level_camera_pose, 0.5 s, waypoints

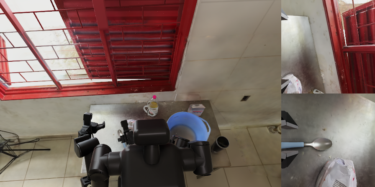R -155 1313 456, -35 90 26, 90 24 37, 45. L -319 1103 519, 16 58 80, 98 1 -20, 107. Camera 1392, -1 83 56, 100 1 0
R461828364465590526590524537045 L420776380516558580598501480107

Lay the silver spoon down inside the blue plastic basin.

R460843364465590526590524538045
